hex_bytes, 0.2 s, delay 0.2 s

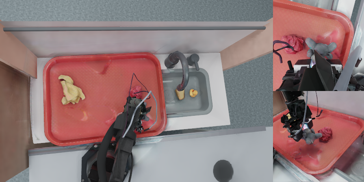R 92 624 20, 17 99 1, 29 -4 -96, 21. Camera 760, 16 98 15, 99 -16 0

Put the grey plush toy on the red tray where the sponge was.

7105927A183D81A795AAB
